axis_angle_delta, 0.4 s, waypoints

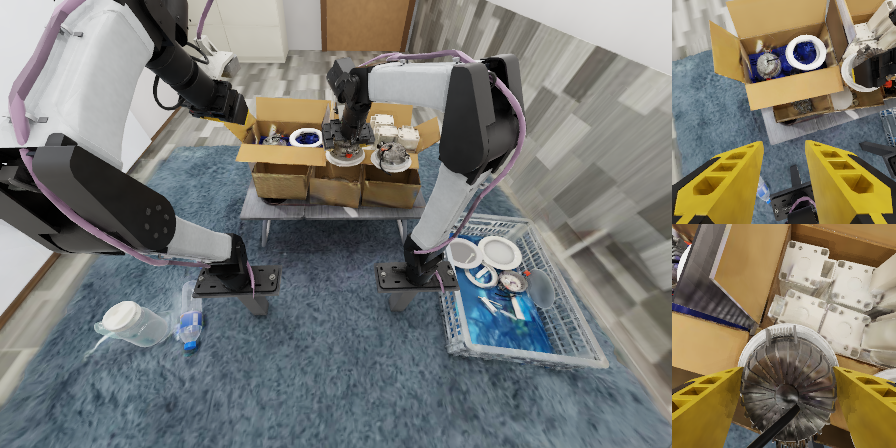R 350 -58 410, 47 9 -88, 18 -98 0, 86. L 246 208 548, 54 -16 -83, -28 -96 1, 42. Camera -248 -3 799, 61 -3 -79, -3 -100 2

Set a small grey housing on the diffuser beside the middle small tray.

right position: 0.0 -0.1 0.1; rotation: 0.22 -0.88 -0.42 0.9; gripper: 7.9
left position: -0.1 0.0 0.0; rotation: 0.31 0.93 -0.22 0.1; gripper: 4.2
